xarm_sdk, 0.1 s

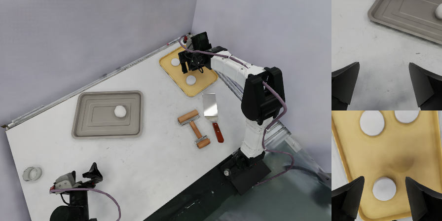R 519 -388 80, 62 -11 -78, -17 -99 0, 73. L 350 286 71, 95 -20 -24, -19 -98 7, 89. Camera 158 -2 759, 30 -20 -93, -55 -84 0
right.set_servo_cartesian([519.0, -387.8, 79.8, -180.0, -38.7, -9.9])
right.set_gripper_position(695)
left.set_servo_cartesian([349.7, 286.4, 70.8, 163.5, -75.3, 5.0])
left.set_gripper_position(850)

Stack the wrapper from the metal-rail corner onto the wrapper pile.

right.set_servo_cartesian([575.1, -422.5, 79.3, -180.4, -43.8, -15.3])
right.set_gripper_position(693)
left.set_servo_cartesian([349.8, 286.4, 71.0, 163.5, -75.3, 4.9])
